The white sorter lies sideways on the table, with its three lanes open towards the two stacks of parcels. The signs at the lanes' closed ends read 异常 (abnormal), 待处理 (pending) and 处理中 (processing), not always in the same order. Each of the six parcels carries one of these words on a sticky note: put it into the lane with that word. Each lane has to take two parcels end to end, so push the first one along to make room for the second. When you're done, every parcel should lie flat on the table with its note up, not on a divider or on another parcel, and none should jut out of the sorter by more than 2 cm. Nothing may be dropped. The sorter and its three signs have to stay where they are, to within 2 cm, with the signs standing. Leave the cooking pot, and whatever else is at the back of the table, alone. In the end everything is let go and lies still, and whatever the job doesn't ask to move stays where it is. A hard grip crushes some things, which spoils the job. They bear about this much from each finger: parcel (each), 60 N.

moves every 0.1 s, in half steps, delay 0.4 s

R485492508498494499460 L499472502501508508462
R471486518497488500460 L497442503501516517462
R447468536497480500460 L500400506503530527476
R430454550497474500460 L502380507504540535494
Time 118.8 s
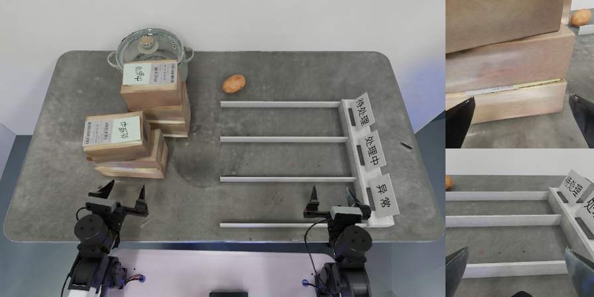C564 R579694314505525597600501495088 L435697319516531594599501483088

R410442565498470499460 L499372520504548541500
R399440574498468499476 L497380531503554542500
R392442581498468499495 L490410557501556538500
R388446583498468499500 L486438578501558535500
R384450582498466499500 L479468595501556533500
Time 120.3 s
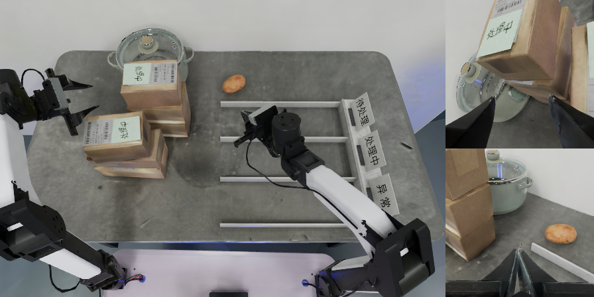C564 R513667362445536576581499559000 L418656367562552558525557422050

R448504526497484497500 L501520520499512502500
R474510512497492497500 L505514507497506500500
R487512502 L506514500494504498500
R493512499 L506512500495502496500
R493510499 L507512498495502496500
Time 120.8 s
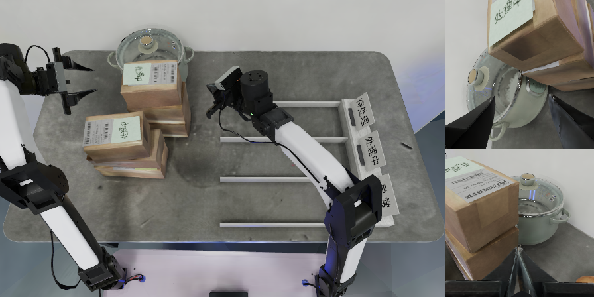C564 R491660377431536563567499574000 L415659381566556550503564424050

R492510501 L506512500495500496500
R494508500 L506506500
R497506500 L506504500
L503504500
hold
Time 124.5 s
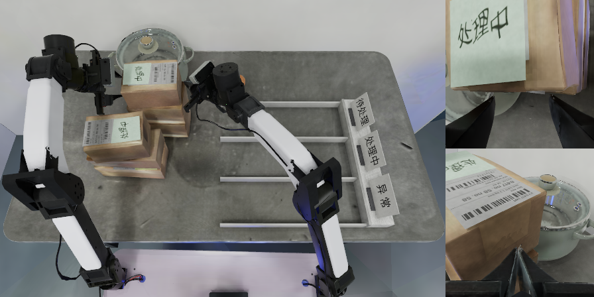C564 R474667385427537557561499579000 L430668382539580546505548412050

R446476453498478509500 L565460492504518477500
R447458454501478508500 L563444494507518477500
R447446454501478508500 L565436492504518477500
R447446454499478507500 L565438492503518476500
R447468451498478506500 L564460490500518476500
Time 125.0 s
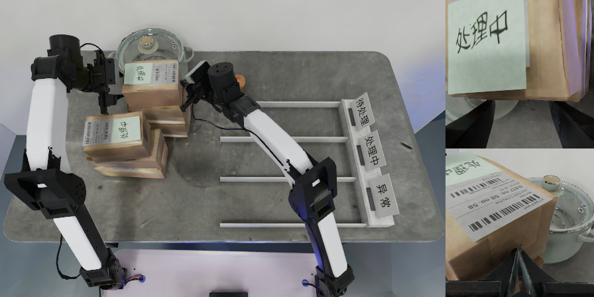C564 R472667385427538557561499579000 L432667383539580546505548413050

R447488451498478506500 L566478488500518476500
R447496451498478506500 L564486490500518476500
R446494453499478507500 L563484491501518477500
R446492453499478507500 L565480492501518477500
R446490453499478507500 L563480494501518477500
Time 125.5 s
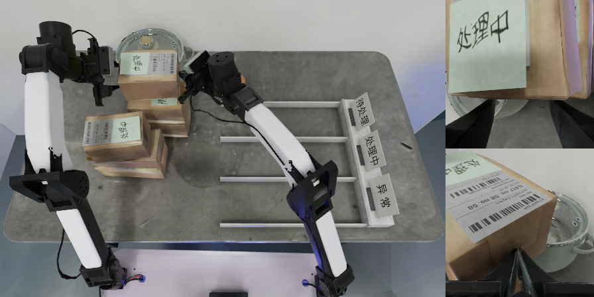C564 R472658386427536557561499579000 L432658383539579548505550414050

R446492453499478507500 L563482494503518479500
R446490453499478507500 L563482494504518477500
R446490453499478507500 L563480494504518477500
R446488453501478508500 L563478494504518477500
R446488453501478508500 L563476494504518477500
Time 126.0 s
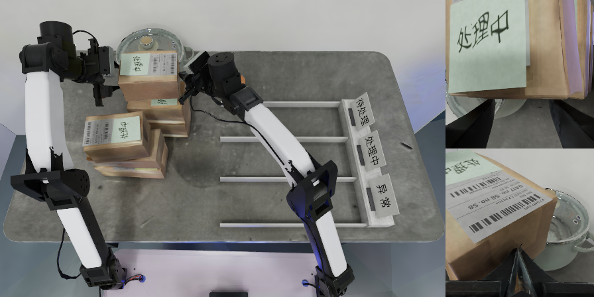C564 R472658386427537557561499579000 L432659383539579547505549413050

R462486452501480508500 L584476491504520477500
R481484449499482507500 L606476491504524477500
R517480443501484508500 L642474488504526477500
R543476442502486510500 L666472482504528477500
R559474432504484511500 L681470469504526477500
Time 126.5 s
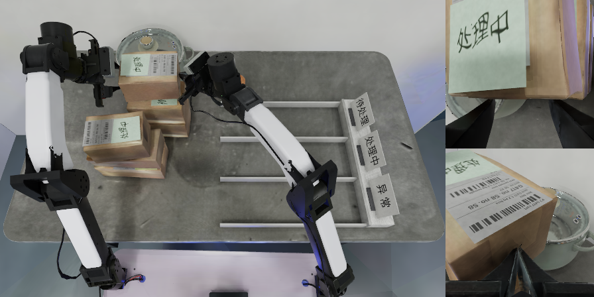C564 R472659385427538557562499579000 L433659383539579547505549413050

R561474423505480512500 L680474454503524479500
R559476414504476514500 L676480443501522480500
R556478411505474512500 L673486438501520480500
R553494408505474512500 L665502431501518480500
R549506407507472514500 L659514429501518480500
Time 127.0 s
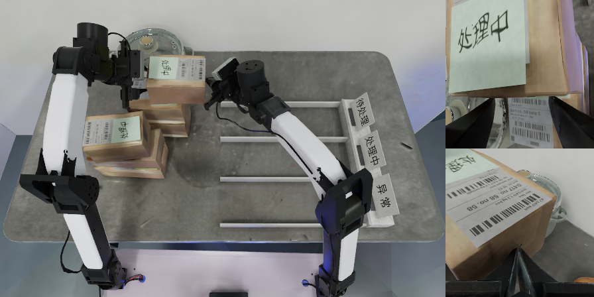C564 R494660381433540563568500573000 L454659380543579544499549413050

R542522409507470514500 L652530428501516480500
R538530411508470512500 L647540428503514479500
R533538413508470512500 L640548430503514479500
R532542417509470513500 L636550435503514479500
R530546423511470515500 L635552439503512479500
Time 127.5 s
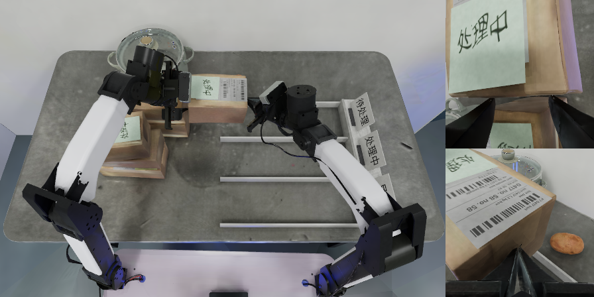C564 R521666367435540564570501571000 L481664366543580542496548413050

R530548428511470515500 L633552444506512478500
R530550438509472513500 L633554454504512477500
R529552445509472513500 L631554462504512477500
R517544459509472513500 L620546474503512479500
R508536470509472513500 L612536483503512479500
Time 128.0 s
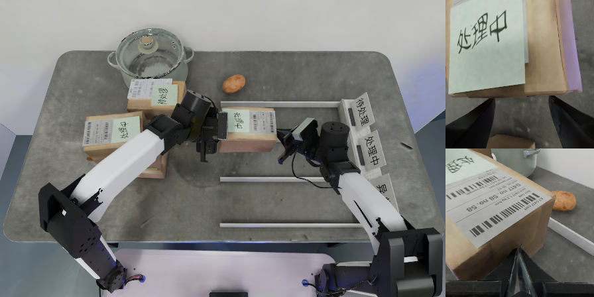C564 R542685353434540563570502572000 L502683352543580542497548412050

R491528477509472513500 L594526489504512477500
R480524475509472513500 L584518488504514477500
R468516475508472515500 L571510488504514477500
R461514474507474514500 L564506487503514479500
R457506473505476515500 L560500486503514479500
